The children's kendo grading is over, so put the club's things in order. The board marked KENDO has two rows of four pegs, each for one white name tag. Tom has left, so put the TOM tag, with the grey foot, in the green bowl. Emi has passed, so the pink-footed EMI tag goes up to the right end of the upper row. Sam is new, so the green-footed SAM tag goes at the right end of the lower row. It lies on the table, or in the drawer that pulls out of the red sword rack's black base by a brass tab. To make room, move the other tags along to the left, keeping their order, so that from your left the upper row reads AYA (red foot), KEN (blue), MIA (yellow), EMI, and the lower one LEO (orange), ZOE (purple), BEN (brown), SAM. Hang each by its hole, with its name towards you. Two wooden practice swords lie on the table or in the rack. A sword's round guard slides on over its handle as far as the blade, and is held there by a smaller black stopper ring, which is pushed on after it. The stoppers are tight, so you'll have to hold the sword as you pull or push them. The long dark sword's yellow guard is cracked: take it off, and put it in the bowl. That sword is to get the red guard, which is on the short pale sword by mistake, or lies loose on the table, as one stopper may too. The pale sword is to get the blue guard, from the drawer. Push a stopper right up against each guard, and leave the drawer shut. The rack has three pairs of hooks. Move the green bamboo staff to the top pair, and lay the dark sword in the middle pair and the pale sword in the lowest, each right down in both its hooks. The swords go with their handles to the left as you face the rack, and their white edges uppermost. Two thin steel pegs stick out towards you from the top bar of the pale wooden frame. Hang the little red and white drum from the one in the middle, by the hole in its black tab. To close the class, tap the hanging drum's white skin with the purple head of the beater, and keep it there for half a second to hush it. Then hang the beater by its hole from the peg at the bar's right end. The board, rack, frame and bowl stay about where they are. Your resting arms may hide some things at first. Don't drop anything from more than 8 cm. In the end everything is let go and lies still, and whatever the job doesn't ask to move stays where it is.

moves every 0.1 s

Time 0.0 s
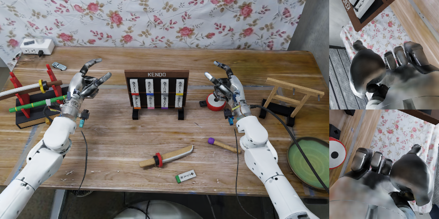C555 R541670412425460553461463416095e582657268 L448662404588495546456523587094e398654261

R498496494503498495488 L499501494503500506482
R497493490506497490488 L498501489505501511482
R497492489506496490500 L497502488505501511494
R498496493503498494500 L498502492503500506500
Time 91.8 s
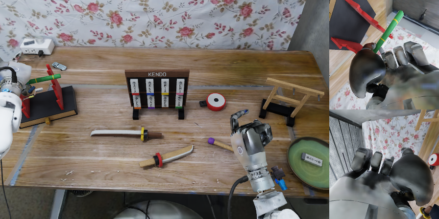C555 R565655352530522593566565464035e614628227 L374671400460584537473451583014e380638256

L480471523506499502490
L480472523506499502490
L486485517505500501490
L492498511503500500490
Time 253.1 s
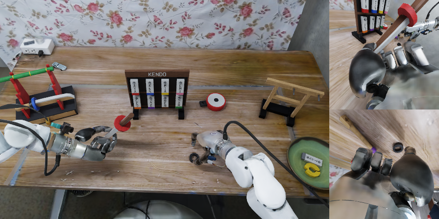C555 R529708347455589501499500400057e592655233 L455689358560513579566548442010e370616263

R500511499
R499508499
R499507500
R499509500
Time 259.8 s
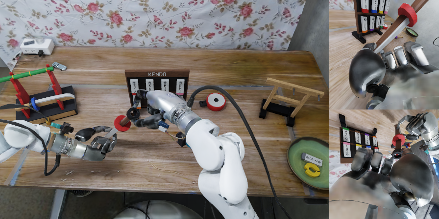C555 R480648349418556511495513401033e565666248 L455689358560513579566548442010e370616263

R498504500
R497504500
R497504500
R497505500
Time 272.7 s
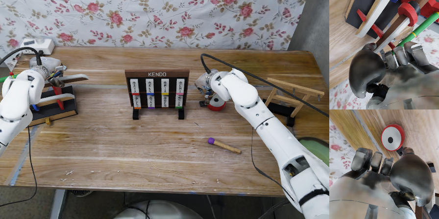C555 R542705409500600500519500402042e583639295 L399683411489598517466480592010e387637276

L500507500
L501508500
L501506499
L501504499
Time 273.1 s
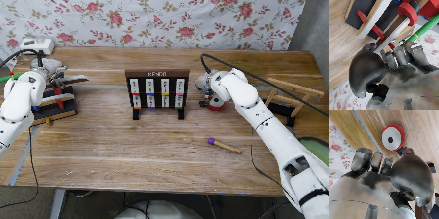C555 R542705409500600500519500402042e583639295 L400685411489598518466480592010e388638276

L500502499
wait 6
R500507501
R500514501
R500517499499501500500
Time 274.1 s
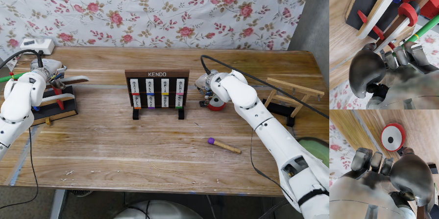C555 R542707409500600501519501402042e583639295 L400685411489598518467480592010e388638275

R499512498
R499510499
R499509500
R500510499
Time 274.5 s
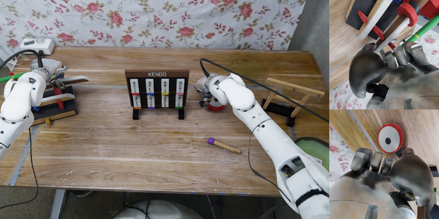C555 R542711409500600500519500402042e581640295 L400685411489598518467480592010e388638275

R499510499
R500510499500501500500
R499510498
R499508498
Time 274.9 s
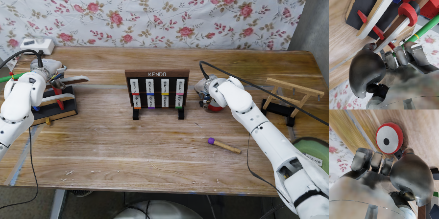C555 R541713409499600501518501402042e581641295 L400685411489598518467480592010e388638275

R499505498499500500467
R500503499499500500467
R500502499500500500489
R500502499500500500489
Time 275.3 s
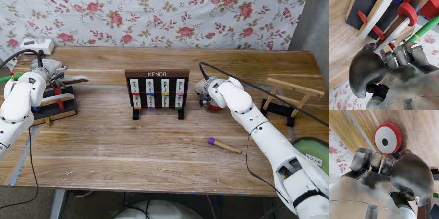C555 R541714409499600501518501402022e580641295 L400685411489598518467480592010e388638275

R500502499500500500489
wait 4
R500486499 L500500500500500500520
R500471499 L500500500500500500520
R506463501504504503490 L500500500500500500514
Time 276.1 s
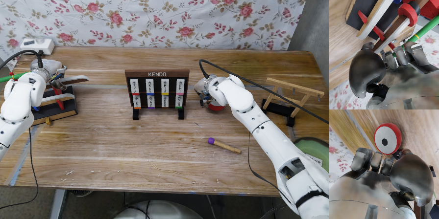C555 R541709408499600500517500401022e582641293 L400686411489598517467480592023e388638275

R514463501509509506490
R521477495510513508490 L501486498
R522489490510514508490 L501473496
R521493489511514509490 L499462492500500501500
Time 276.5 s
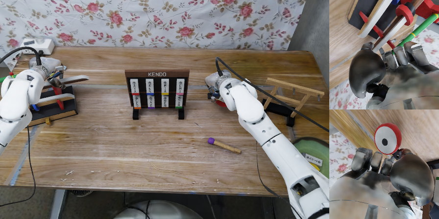C555 R549699407490598515499515401022e588645284 L400681409489598516467481592024e386636275

R521493489511513509490 L496461488499500503500
R515497492506508505490 L497473492
R515497493506509505490 L496478489499501504500
R518491495510512508490 L495479483496502506500
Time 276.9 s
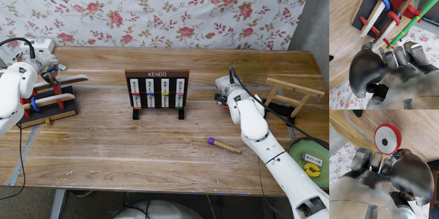C555 R555697405483594529483526405022e590650274 L399671404484598512468483593024e382632273

R522490492512514509490 L493474480496502507500
R522493489511515509490 L492473480496502507500
R521493489511515509490 L493473480496502507500
R521492490511514510490 L493473480496502508500
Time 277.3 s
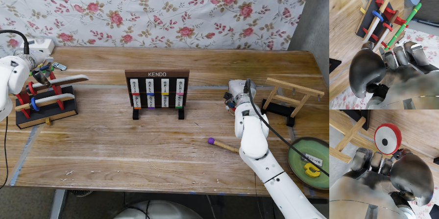C555 R564694402480586547461537416022e588655263 L397663395476597505472488595024e377626271

R522492490511514510490 L493472481497503508500
R523492490511514509490 L493472480497503507500
R522493491510514509490 L494482489498501504500
R522492491510515510490 L497491498
